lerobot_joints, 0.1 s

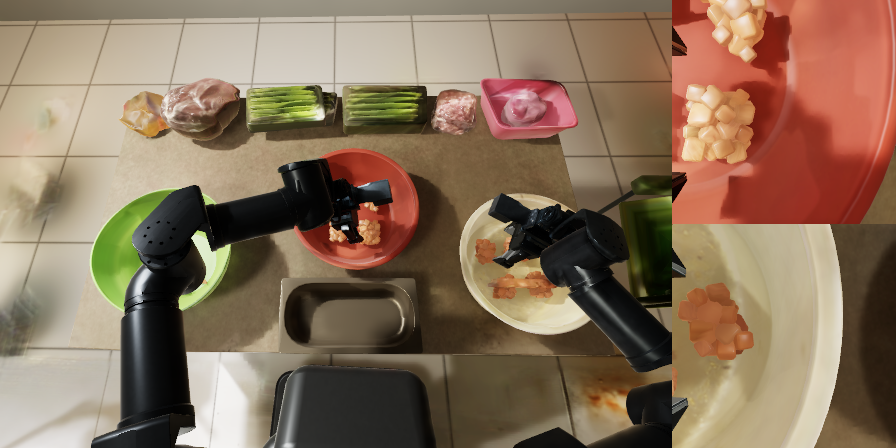R joints -43 -66 51 -104 -7 53 67, 452 -373 71, 10 20 -97, 91 -42 0, 81. L joints -83 20 -95 -83 52 56 -34, 496 -7 64, 4 -35 -94, -99 -14 1, 79. Camera 147 7 947, 37 4 -93, 6 -100 -2
{"right_j1.pos": -43.4, "right_j2.pos": -66.1, "right_j3.pos": 51.4, "right_j4.pos": -104.2, "right_j5.pos": -7.3, "right_j6.pos": 53.4, "right_j7.pos": 67.3, "right_grip.pos": 76, "left_j1.pos": -83.0, "left_j2.pos": 20.3, "left_j3.pos": -95.0, "left_j4.pos": -83.5, "left_j5.pos": 52.0, "left_j6.pos": 56.4, "left_j7.pos": -33.6, "left_grip.pos": 74}

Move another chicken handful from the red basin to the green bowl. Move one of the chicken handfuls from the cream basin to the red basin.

{"right_j1.pos": -43.4, "right_j2.pos": -66.1, "right_j3.pos": 51.4, "right_j4.pos": -104.2, "right_j5.pos": -7.3, "right_j6.pos": 53.4, "right_j7.pos": 67.3, "right_grip.pos": 75, "left_j1.pos": -83.4, "left_j2.pos": 20.7, "left_j3.pos": -95.7, "left_j4.pos": -84.5, "left_j5.pos": 51.4, "left_j6.pos": 55.6, "left_j7.pos": -34.6, "left_grip.pos": 75}
